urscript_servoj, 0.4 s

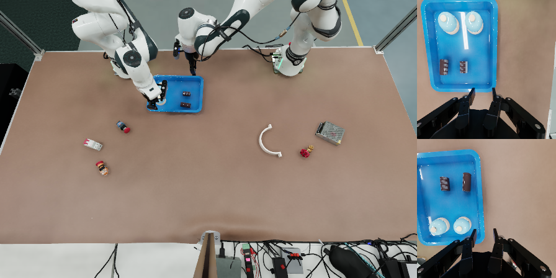R joints 22 -8 15 -155 3 147 -51, 319 -285 121, 0 0 -100, 100 -6 0, 44. L joints -48 28 -36 -112 23 132 -5, 100 -79 132, 0 0 -100, -100 3 0, 45. Camera 869 19 1051, -35 -1 -94, 0 100 -2
servoj([0.3801, -0.1422, 0.2660, -2.7033, 0.0474, 2.5598, -0.8929]) # right
rq_move(131) # right
servoj([-0.8441, 0.4803, -0.6246, -1.9466, 0.4038, 2.3013, -0.0794]) # left
rq_move(129) # left

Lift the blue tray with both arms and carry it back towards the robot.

servoj([0.3911, -0.0439, 0.2980, -2.7305, 0.0197, 2.6880, -0.8523]) # right
servoj([-1.0034, 0.6925, -0.5493, -1.7305, 0.4962, 2.2875, -0.1677]) # left
rq_move(128) # left
